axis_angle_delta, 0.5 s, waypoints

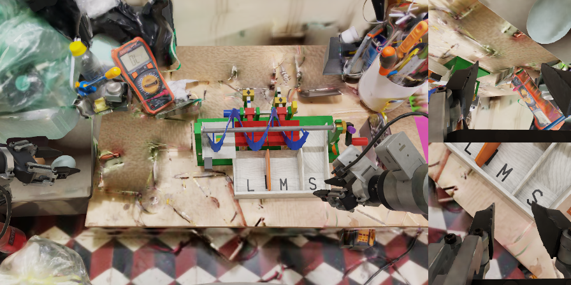R 357 -170 117, 31 38 -87, 68 -72 -7, 35. L 409 361 125, 37 -55 -75, 71 69 -16, 62. Camera 103 46 844, 44 1 -90, 1 -100 -1

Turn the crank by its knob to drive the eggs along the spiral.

right position: 4.6 -9.5 1.5; rotation: 0.17 -0.16 0.97 28.8; gripper: 3.6
left position: -1.5 5.9 -2.1; rotation: 0.30 -0.91 0.28 10.1; gripper: 6.3
